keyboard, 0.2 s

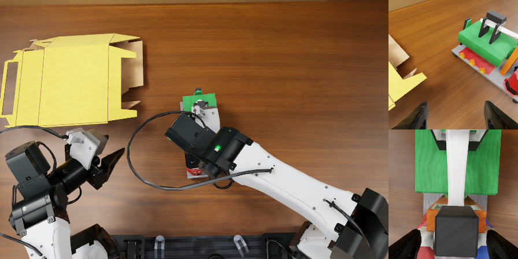R 26 776 206, -4 94 33, 99 0 12, 56. L -189 726 197, 57 47 67, 78 -5 -63, 49. Camera 917, 0 95 31, 100 0 0

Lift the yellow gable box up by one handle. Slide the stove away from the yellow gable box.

R> a1 r12 w4 k1 x5 L> a38 r4 w20 k2 q5 j1 x3
